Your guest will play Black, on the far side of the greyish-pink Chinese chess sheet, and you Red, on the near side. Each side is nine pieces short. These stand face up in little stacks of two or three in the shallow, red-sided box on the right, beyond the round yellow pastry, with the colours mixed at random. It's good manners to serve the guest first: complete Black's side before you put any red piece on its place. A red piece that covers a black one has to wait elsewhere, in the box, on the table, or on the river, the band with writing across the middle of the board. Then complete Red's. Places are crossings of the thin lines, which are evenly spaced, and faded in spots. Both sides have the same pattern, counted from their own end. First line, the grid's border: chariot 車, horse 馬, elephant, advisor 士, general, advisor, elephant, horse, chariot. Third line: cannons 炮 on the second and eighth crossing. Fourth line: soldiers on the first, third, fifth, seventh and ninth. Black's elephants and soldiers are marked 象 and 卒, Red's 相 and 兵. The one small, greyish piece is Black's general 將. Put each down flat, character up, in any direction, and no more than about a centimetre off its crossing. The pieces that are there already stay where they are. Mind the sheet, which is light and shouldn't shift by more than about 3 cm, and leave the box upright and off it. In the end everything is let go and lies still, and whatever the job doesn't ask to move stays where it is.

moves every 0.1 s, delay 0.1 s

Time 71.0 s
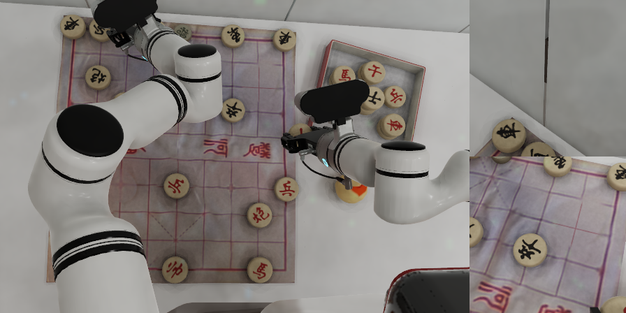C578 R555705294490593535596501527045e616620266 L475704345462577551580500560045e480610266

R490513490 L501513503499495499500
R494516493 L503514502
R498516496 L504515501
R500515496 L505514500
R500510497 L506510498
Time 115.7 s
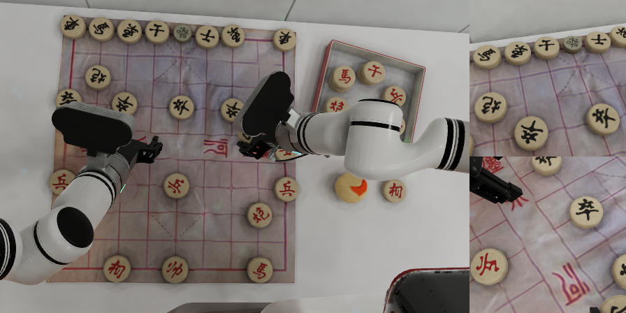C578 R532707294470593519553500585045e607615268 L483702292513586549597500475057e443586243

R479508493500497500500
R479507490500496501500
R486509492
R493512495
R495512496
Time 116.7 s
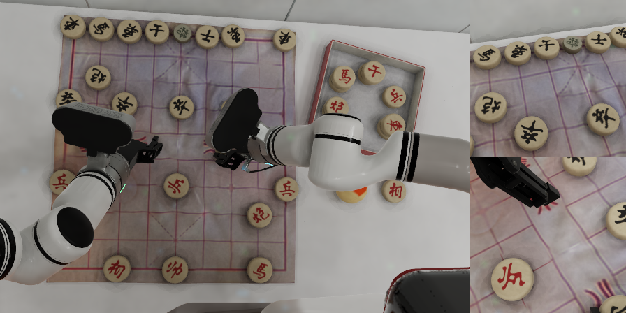C578 R523715291469593518549500587045e597617265 L483702292513586549597500475057e443586243

R500508497
R499505496
R500503497e497497501
R500501498e497497501
hold
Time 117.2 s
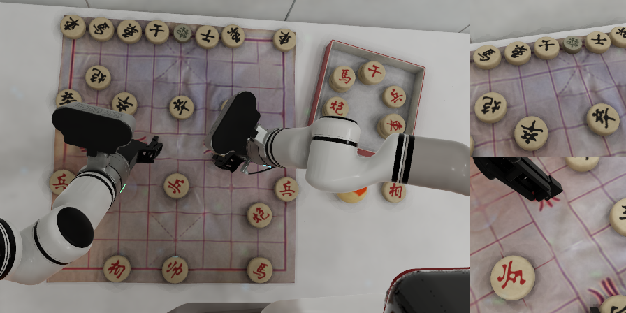C578 R522717291468593518549500587046e596618265 L483702292513586549597500475057e443586243

hold
hold
hold
hold
R500501499500499500514
R500501500500500500512
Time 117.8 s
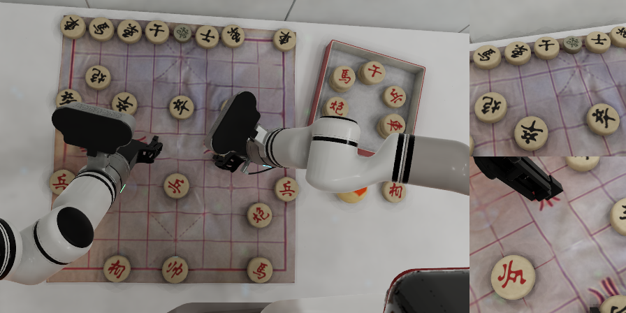C578 R522717290468593518549500587047e596617265 L483702292513586549597500475057e443586243

R500501500499500500508
hold
hold
hold
R499494499
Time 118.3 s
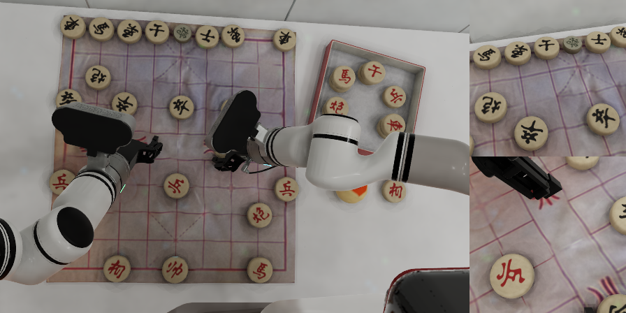C578 R523717291469593517549500587056e596617265 L483702292513586549597500475057e443586243

R499488500
R501484503
R502483504
R507482504 L504501499
R513481505 L508502497
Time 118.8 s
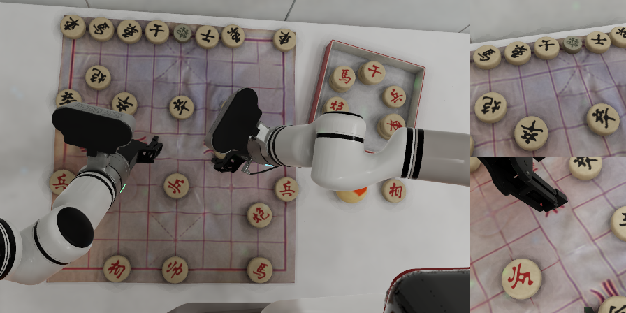C578 R522711289468593516548501588056e598614267 L483702292513586549597500475057e443586243

R526484507 L512503496500501500500
R535488508e533488510 L512503496501502500500
R536493508e530490507 L511502497
R535494507 L512502495501502499500
R537495506 L514502495501503499500
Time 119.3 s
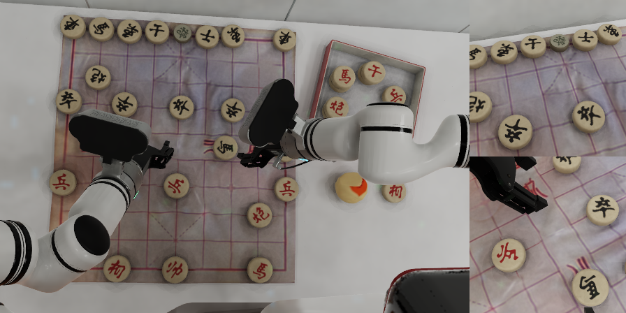C578 R534704290468593516548501588056e611609272 L488703290514586550596500473057e444589245

R541495508 L515503494501503499500
R526497506 L509502496
R526498505e522501496 L510502495501502500500
R532497503 L513502495502502500500
R542497506 L517503493501503499500
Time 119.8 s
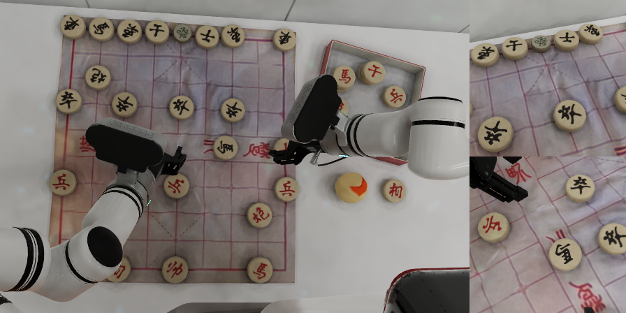C578 R549701292467593516547501588056e625606271 L494704288516584551595500469057e445594245

R526498505 L509502495
R526499504 L509502497501501499500
R532498503 L511503496502502499500
R542499505 L514505494501503499500
R526500503e520501490 L507503496
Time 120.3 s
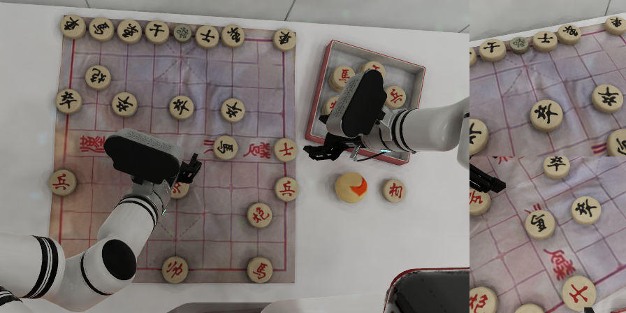C578 R564700294468593517548501588056e639604268 L501705285520583552594499465057e446599245

R526501503e519503488 L507503497501501500500
R531501502 L509504496501502500500
R541502504 L512505495501503499500
R526501503 L507503498
R525501503 L506503497501502500500
